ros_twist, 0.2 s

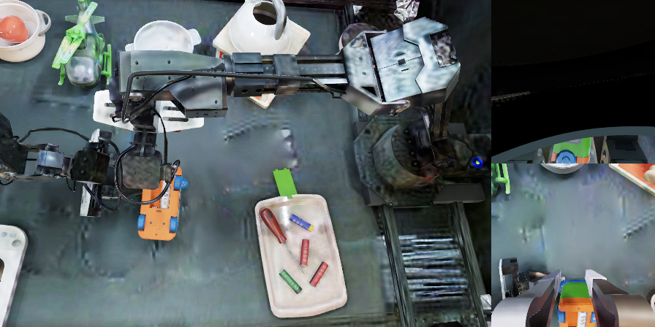R 27 31 145, 22 -7 -97, -9 -99 5, 27. L -35 59 14, -4 -91 -41, 98 -11 16, 22. Camera -253 3 713, 33 -18 -92, -7 -98 17

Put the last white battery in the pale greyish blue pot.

right_twist: {linear: {x: -0.149, y: -0.004, z: -0.005}, angular: {x: 0.00, y: -0.17, z: -0.04}}
right_gripper: {position: 0.028}
left_twist: {linear: {x: 0.000, y: 0.000, z: 0.000}, angular: {x: 0.00, y: 0.00, z: 0.00}}
left_gripper: {position: 0.000}
